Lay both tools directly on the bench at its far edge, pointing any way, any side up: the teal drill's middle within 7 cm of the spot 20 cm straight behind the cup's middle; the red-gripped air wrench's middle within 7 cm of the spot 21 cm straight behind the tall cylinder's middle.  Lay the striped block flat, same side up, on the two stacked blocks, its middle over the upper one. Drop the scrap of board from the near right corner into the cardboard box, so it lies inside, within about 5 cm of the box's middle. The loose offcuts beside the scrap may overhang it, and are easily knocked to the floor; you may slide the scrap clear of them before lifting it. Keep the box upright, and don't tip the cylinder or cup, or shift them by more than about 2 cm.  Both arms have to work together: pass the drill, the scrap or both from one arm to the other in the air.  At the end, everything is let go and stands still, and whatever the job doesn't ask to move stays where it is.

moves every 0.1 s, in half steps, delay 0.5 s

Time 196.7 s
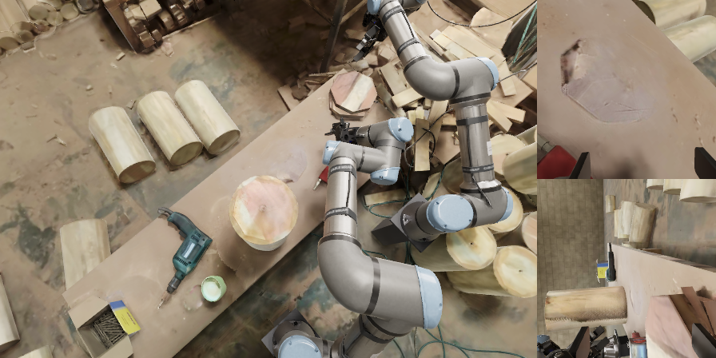C574 R583776451429521433515598514087 L553777356445582516498479598088

L554514482499518507500
L528510492499510504500
L512506495
L505506497
L501504498
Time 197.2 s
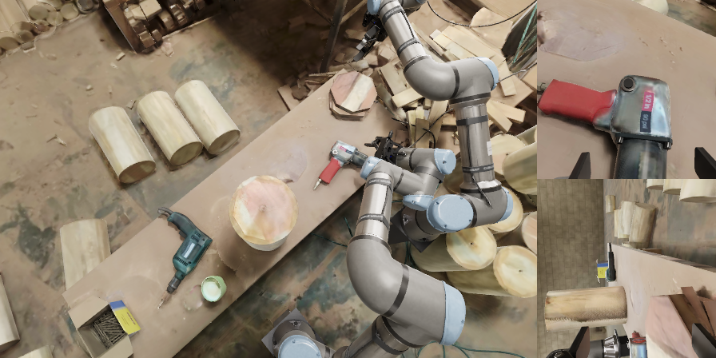C574 R583776451429521433515598514087 L584784350444576533534485593088

L501504498
hold
hold
L496512505
L492522509500498500500
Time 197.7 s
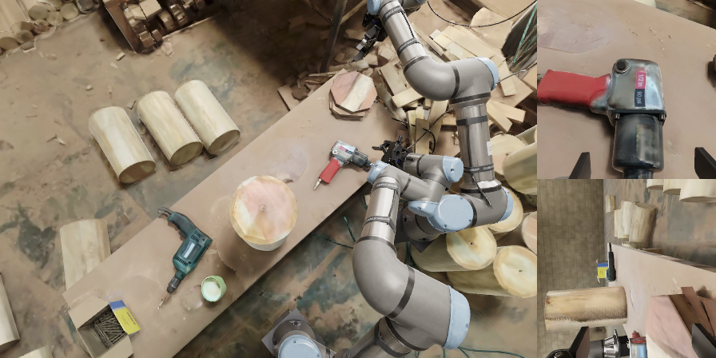C574 R583776451429521433515598514087 L589785348444575536540486591088

L487532513
L483538517500496500500
L485530516
L482530516
L482528516
L483524514
L483524514
L481524513
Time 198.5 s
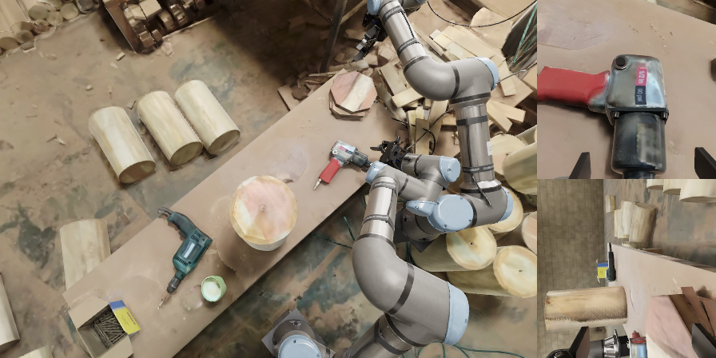C574 R583776451429521433515598514087 L588789349444575536540486591088

L481524510
L481524510
L481524510
L481524510
L484522510
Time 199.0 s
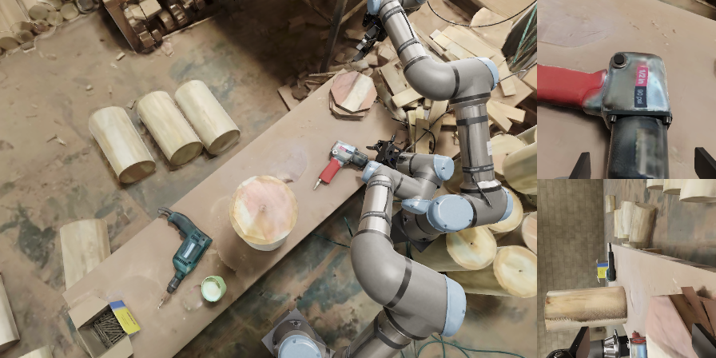C574 R583776451429521433515598514087 L586792351444575536539486591088

L485520509
L486518507
L486516507
L488514505
L489514507
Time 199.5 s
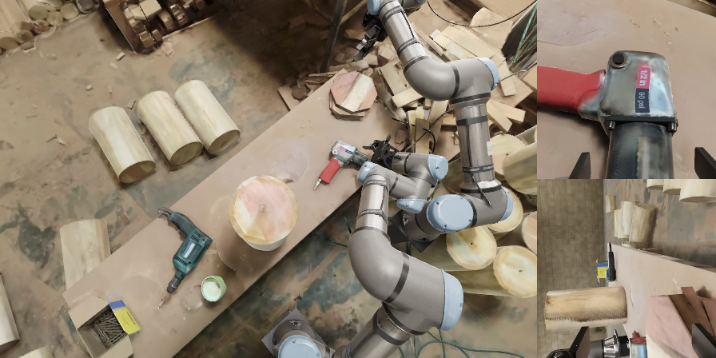C574 R583776451429521433515598514087 L583796353444575536539486591088

L489512507
L491510505
L492510504
L492508504
L492508504
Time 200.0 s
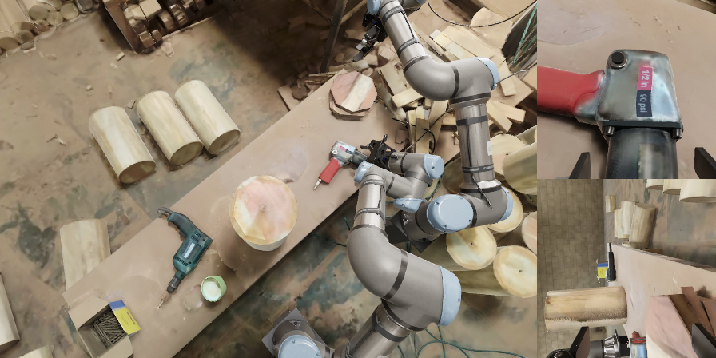C574 R583776451429521433515598514087 L582798354444575536539486591088

L492508504
L492508504
L493508502
L493508502
L495508503
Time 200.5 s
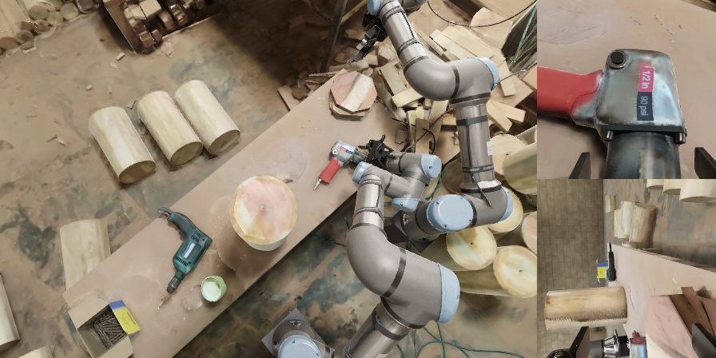C574 R583776451429521433515598514087 L581799355444575536539486591088

L495508503
L493508505
L493508505
L493508505
L495506503
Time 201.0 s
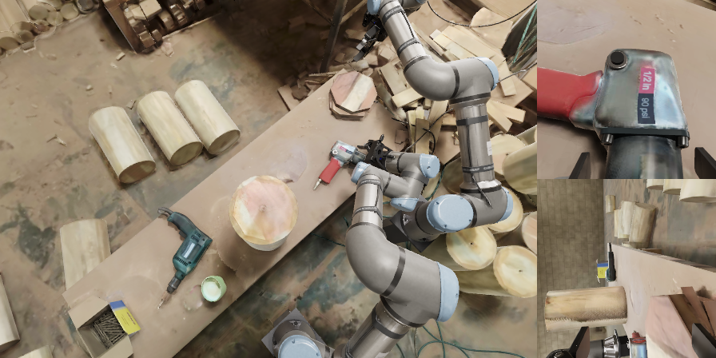C574 R583776451429521433515598514087 L580800355444575536539486591088

L496504502
L496502502500498500460
L497502500500498500460
L497502500500498500460
hold
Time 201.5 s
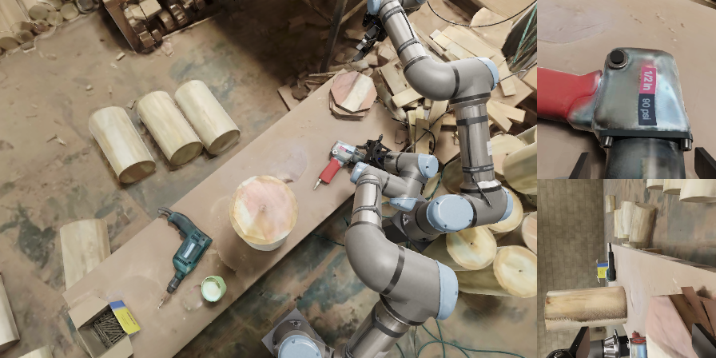C574 R583776451429521433515598514087 L579801356444575535539486591088

L499500502500498500460
L497502500498498499466
L500502500498500499466
L500502500498500499466
hold
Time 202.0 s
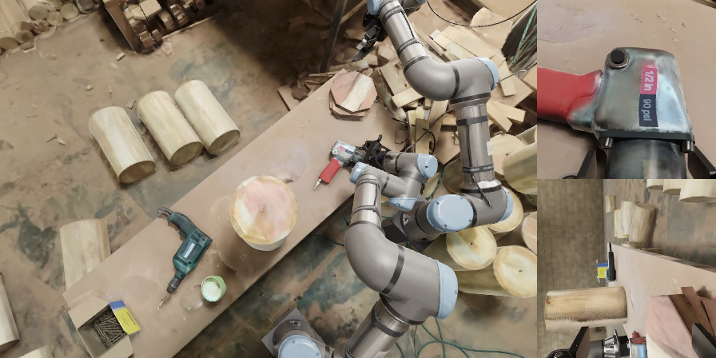C574 R583776451429521433515598514087 L579802356444575535538486591071

hold
hold
hold
hold
hold
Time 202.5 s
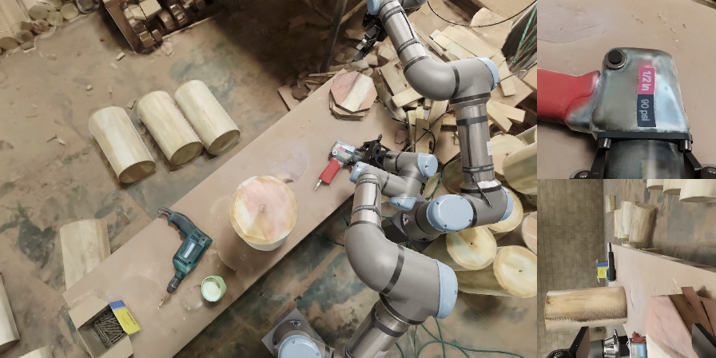C574 R583776451429521433515598514087 L579802356443575535538486592064

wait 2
L500494500
L500488500
L500482500
L500474500
L499464502
L500454503
L496438505
L495426503
L477408499
L463392495
L464408496
L471432494
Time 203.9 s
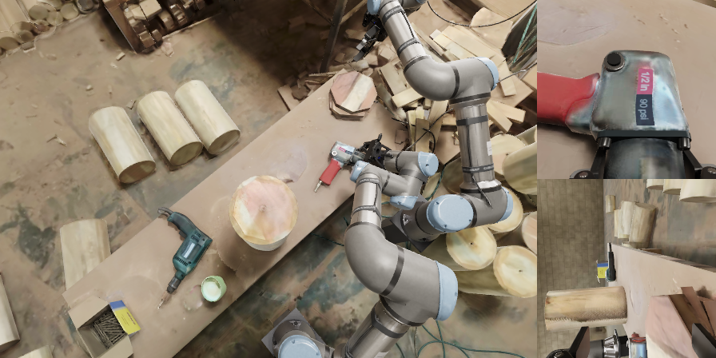C574 R583776451429521433515598514087 L579800355444576533538488592064

L483454499
L492470501
L496480502
L497482503
L497484503
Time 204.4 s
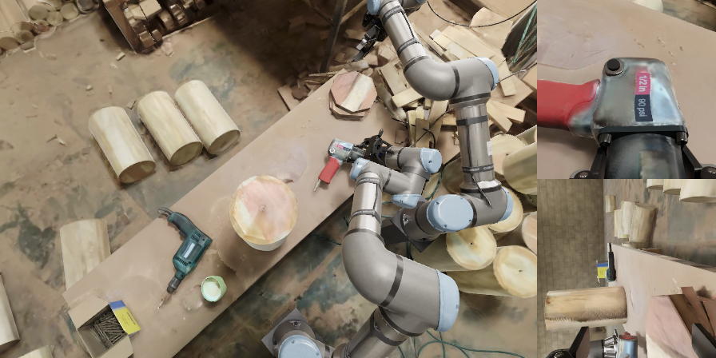C574 R583776451429521433515598514087 L575789354444576534538487592064

L499484504
L492484506503496500490
L474480520504488495490
L444472534505472488490
L406462552505452478490
L367452561506432471490
L330438565507414467490
L298424560506398464490
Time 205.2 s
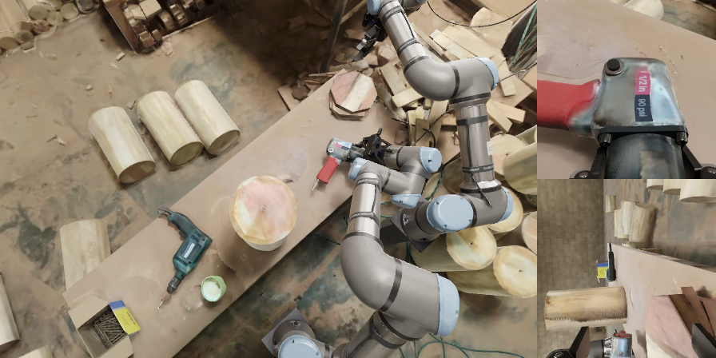C574 R583776451429521433515598514087 L573786354444576533537488592064

L277412548508386462490
L264400529506378464490
L317418515504404473490
L319412499505404475490
L325408486503404477490
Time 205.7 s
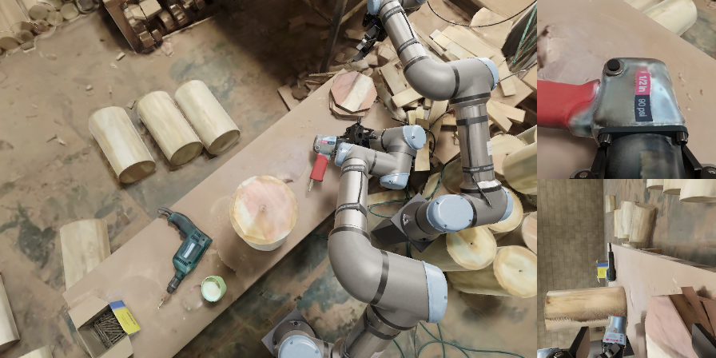C574 R583776451429521433515598514087 L558782361445582519510484598064

L325402473502400478490
L333402467501402480490
L359410464500414484490
L394428468502434488490
L432448478501458493490
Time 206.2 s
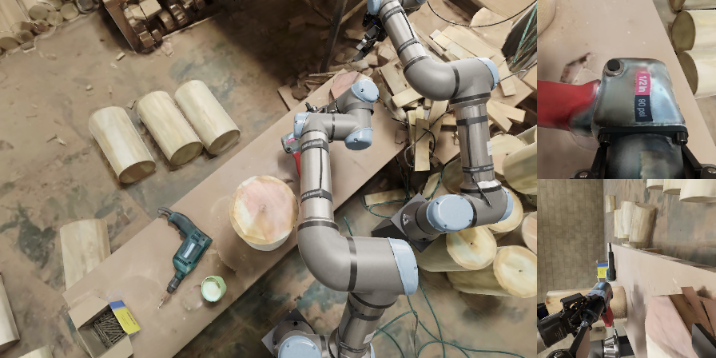C574 R583776451429521433515598514087 L528771365457590493454485587064

L460466488501476496490
L479476494501488498490
L490484500
L494488501
L496490502
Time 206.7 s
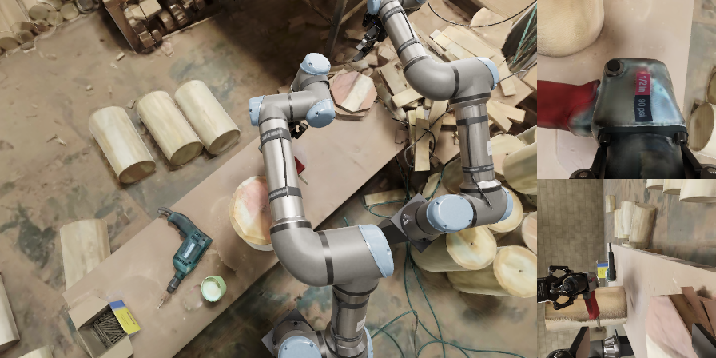C574 R583776451429521433515598514087 L505759360473593476418491557064

L497490503
L499490502
L499492502
L490498497503494500490
L464514484501478496490
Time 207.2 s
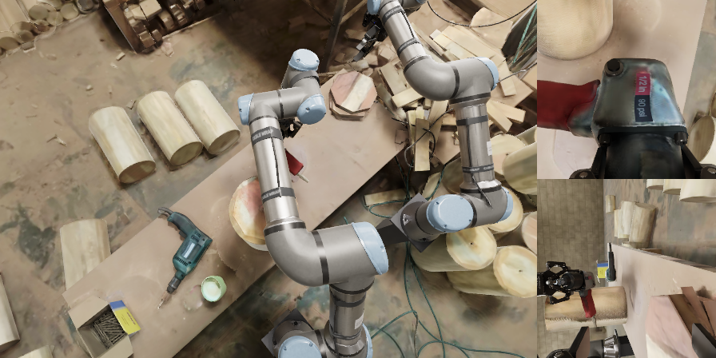C574 R583776451429521433515598514087 L502756359476594474414492550064

L425538462499454494490
L384564436498424490490
L346588407495396488490
L322604380490370484490
L310614357486352483490
L355586384487382487490
L361586373483376486490
L371582371480374486490
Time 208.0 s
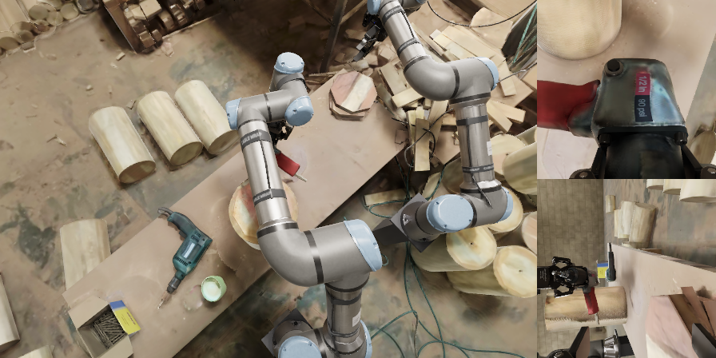C574 R583776451429521433515598514087 L494761355483594470406495535064

L373580362477368484490
L384574364474370484490
L404562380476384483490
L431544407480412486490
L457528439488442490490
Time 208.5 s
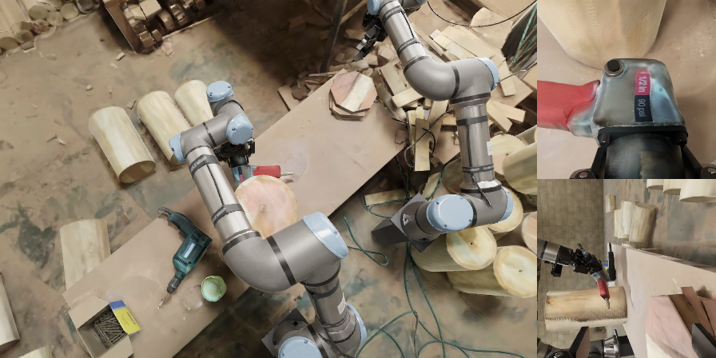C574 R583776451429521433515598514087 L469776337514592463405502470064

L477516465492466494490
L491508482495482496490
L496502492498492499490
hold
hold
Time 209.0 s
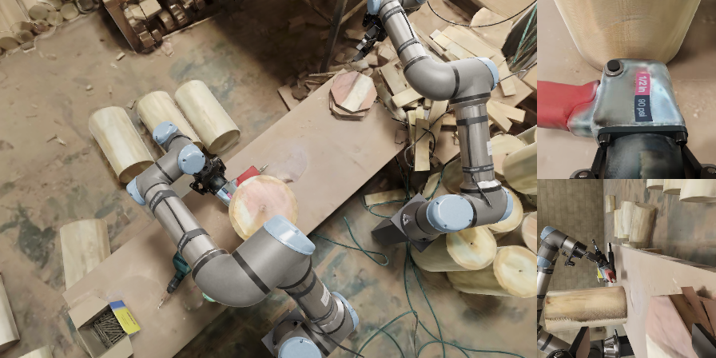C574 R583776451429521433515598514087 L452787318542585470440501420064

hold
hold
hold
L502496501
L502496501
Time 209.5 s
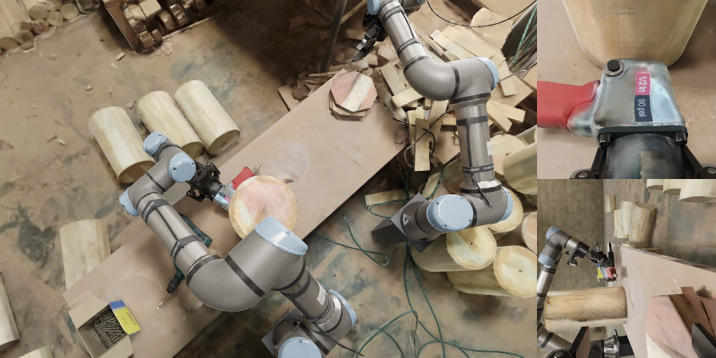C574 R583776451429521433515598514087 L450788315547584472449500414064

L500506503
L499518502
L499522502
L499528502
L500532500
L500530500
L500530500
L500530500
L500528500
L500528500
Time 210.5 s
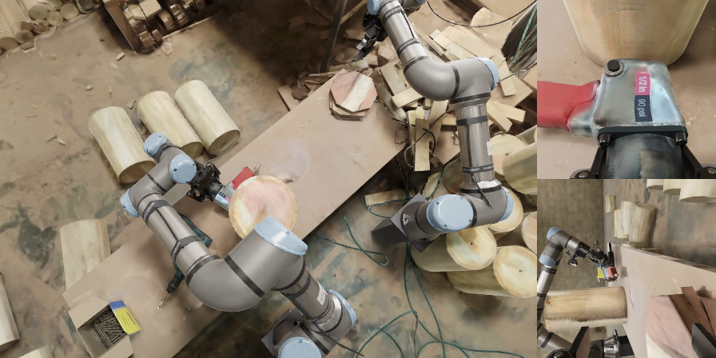C574 R583776451429521433515598514087 L450790315547584473449500414064

L500526500
L501524498
L501522498
L501522498
L501520498
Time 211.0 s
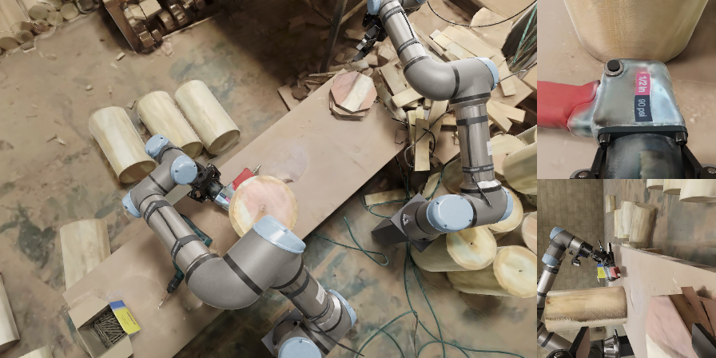C574 R583776451429521433515598514087 L450793316547584473449500414064

L501520498
L500518500
L501518498
L500518497
L500516497
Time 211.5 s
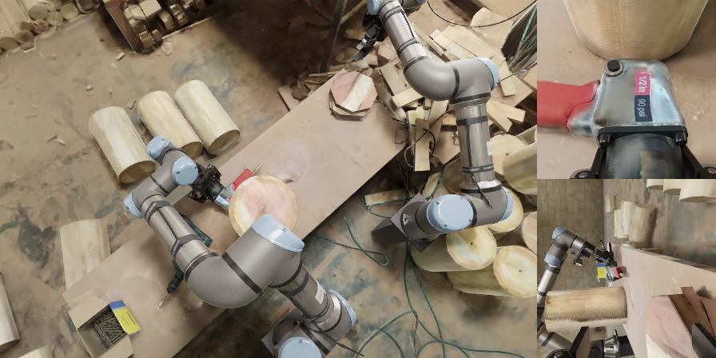C574 R583776451429521433515598514087 L450796316547584473449500414064

L500516497
L500516497
L500516497
L500516497
L500516497
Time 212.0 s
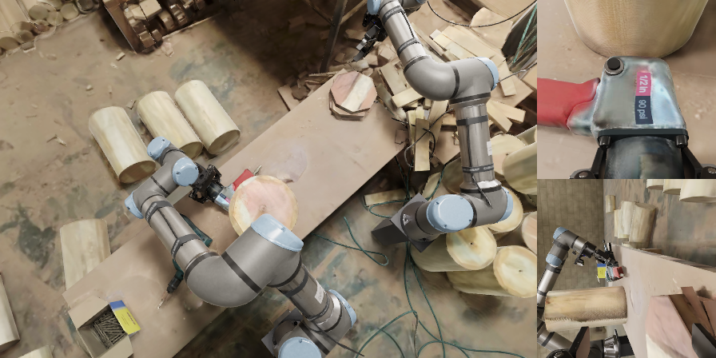C574 R583776451429521433515598514087 L450797316547584473449500414064

L501518498
L501518498
L501518498
L503516497
L503512497
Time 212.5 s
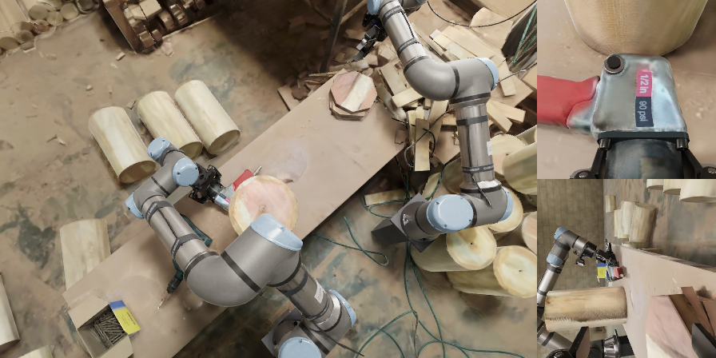C574 R583776451429521433515598514087 L450798316547584473449500414064

L503510497
L501510498
L501510498
L500508497
L500508497
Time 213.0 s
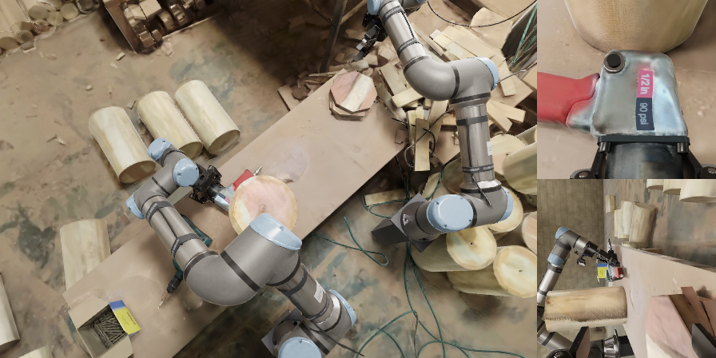C574 R583776451429521433515598514087 L450799316547584473449500414064

L500508497
L501508498498500499524
L501508498498500499524
L501508498498500499524
L501506498498500499524
L501506498498500499524
L498506499500500500508
L498506499
L498504499
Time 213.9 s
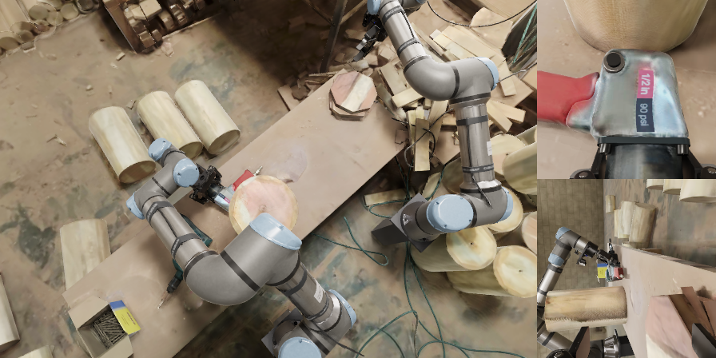C574 R583776451429521433515598514087 L450800316547584473449500414064

L498504499
L500504500
hold
hold
hold
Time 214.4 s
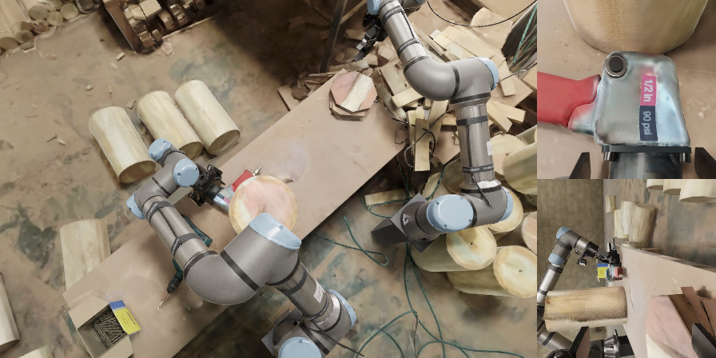C574 R583776451429521433515598514087 L450800315547584473449500414088

L495480503
L488458505
L482436509
L478420511
L487400497
L498388480
L504408480
L505434481
L505460488
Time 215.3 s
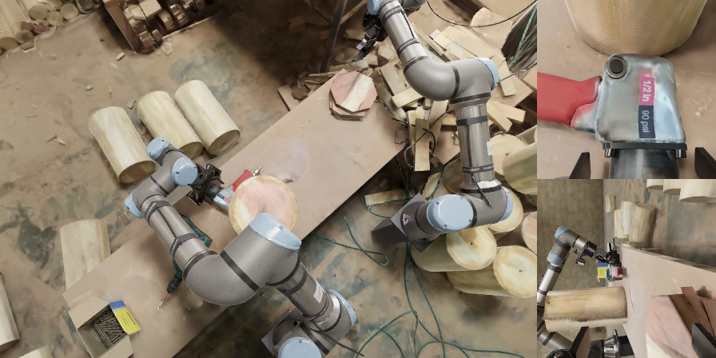C574 R583776451429521433515598514087 L449797316547584473449500414088

L501478493
L501488496
L500494497
L500496497
hold
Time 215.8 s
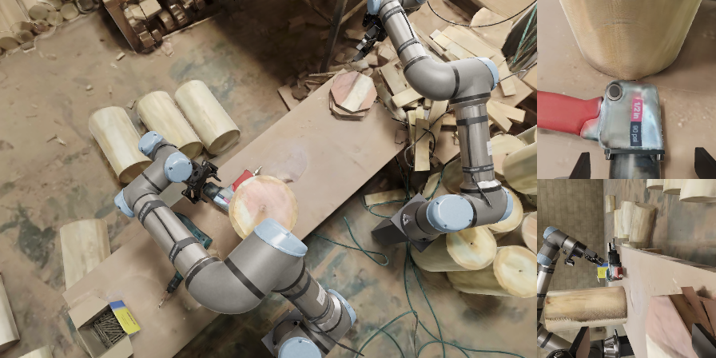C574 R583776451429521433515598514087 L448784314547584473449500414088

hold
L495482496
L486438483508500496500
L469372462518500494500
L458292435532500490500
L455218401544500487500
L465260414537500489500
L482216387546500491500
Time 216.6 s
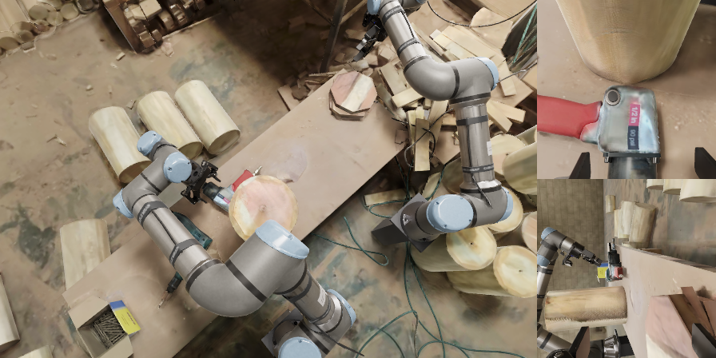C574 R583776451429521433515598514087 L448782313547584473449500414088

L493290414535500495500
L513242384544500497500
L517302410534500499500
L544252381544500503500
L539310408534500502500
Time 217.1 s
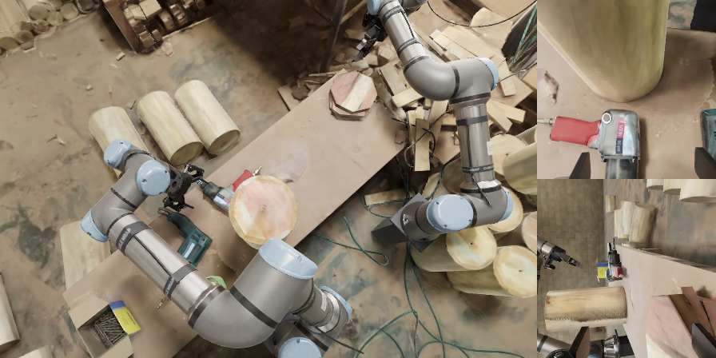C574 R583776451429521433515598514087 L443753304552584486450516415088

L572266383545502506500
L561322410535502505500
L598288394544502510500
L632274386550502515500
L615318408541500513500
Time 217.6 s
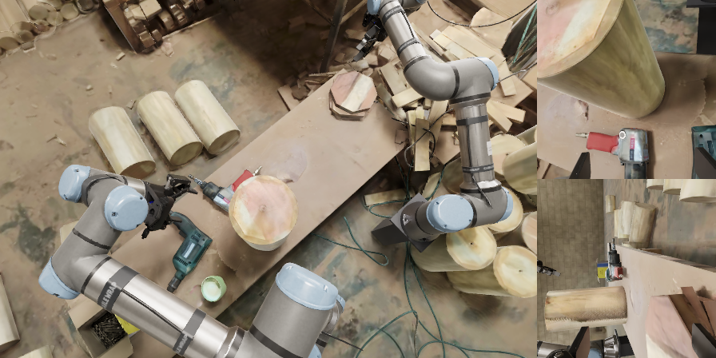C574 R583776451429521433515598514087 L444718288553585503450534420088

L639318412543500517500
L646340426539500519500
L644358437536502519500
L623390454530502517500
L585428472520500511500
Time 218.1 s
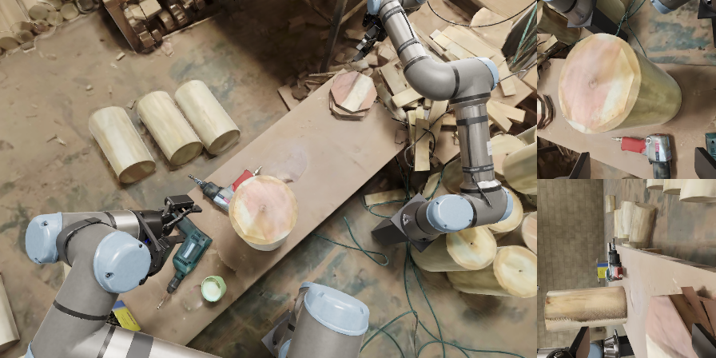C574 R583776451429521433515598514087 L456686272550584521448549430088

L552458483512500507500
L526478493506500505500
L513488497
L506494499
L503496500
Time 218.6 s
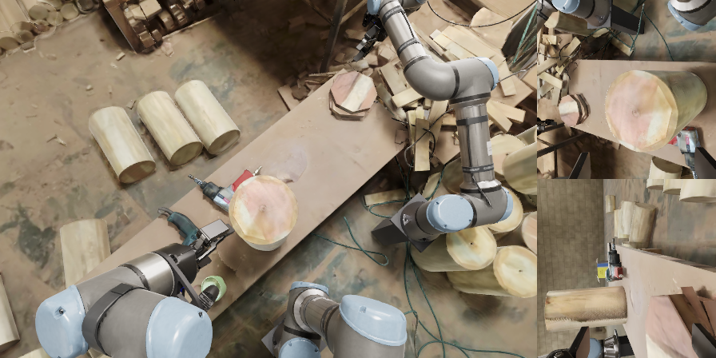C574 R583776451429521433515598514087 L476663261543582537443557440088

hold
hold
hold
hold
R500498497
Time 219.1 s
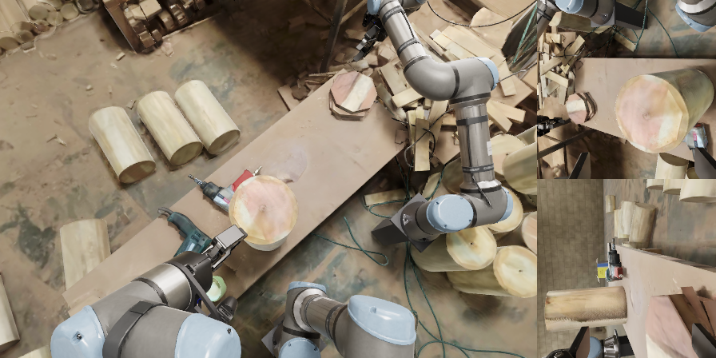C574 R583776451429521433515598514087 L481659260541582540442557443088

R499496489501496498500
R499490476505490497500
R497484459509484492500
R497480441515476489500
R498478423518470484500
R504476407522464482500
R509478391528460479500
R516480379532456474500
R525486368537454471500
R537492360541454469500
